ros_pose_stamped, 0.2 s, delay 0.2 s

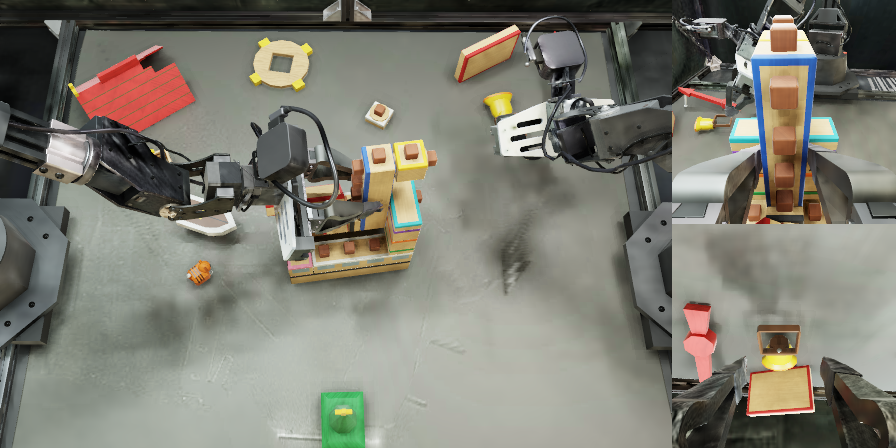R 198 -239 63, 55 15 -82, -23 97 1, 53. L 56 -24 162, 14 -96 -25, -99 -14 -1, 31. Camera -267 12 839, 38 0 -92, 1 -100 0
right_pose: {position: {x: 0.1984, y: -0.2393, z: 0.0632}, orientation: {x: -0.110, y: 0.948, z: 0.042, w: 0.297}}
right_gripper: {position: 0.0531}
left_pose: {position: {x: 0.0560, y: -0.0240, z: 0.1621}, orientation: {x: 0.594, y: -0.520, z: 0.465, w: 0.401}}
left_gripper: {position: 0.0310}

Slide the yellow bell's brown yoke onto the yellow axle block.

right_pose: {position: {x: 0.1981, y: -0.2452, z: 0.0589}, orientation: {x: -0.109, y: 0.949, z: 0.036, w: 0.295}}
right_gripper: {position: 0.0544}
left_pose: {position: {x: 0.0560, y: -0.0240, z: 0.1621}, orientation: {x: 0.594, y: -0.521, z: 0.464, w: 0.400}}
left_gripper: {position: 0.0000}
